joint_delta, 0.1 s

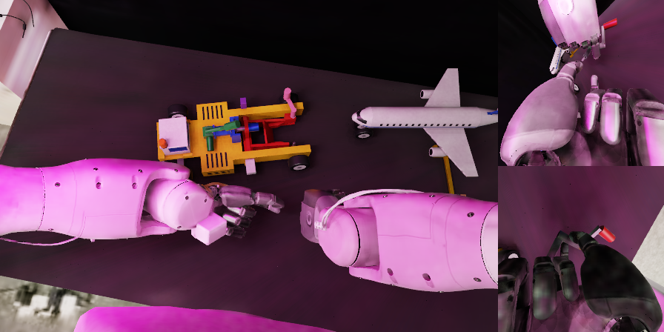R joints 118 -16 -67 111 -112 8 -11, 359 -155 60, 25 -52 -82, -45 -81 38, 12, tips -43 -86 195, -42 -105 195, -26 -78 97, -6 -81 91, 13 -87 80. L joints 84 -36 -34 95 33 -12 -12, 366 -31 91, -5 -100 -7, -6 7 -100, 32, tips -51 78 193, -51 118 194, -28 80 95, -8 83 91, 11 89 80. Camera 220 2 802, 30 5 -95, 16 -99 0

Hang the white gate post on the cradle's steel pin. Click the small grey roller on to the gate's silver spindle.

R492458531460624525534488t500500500i500500500 L511499482485404559549503t500499500m500500500r500500500
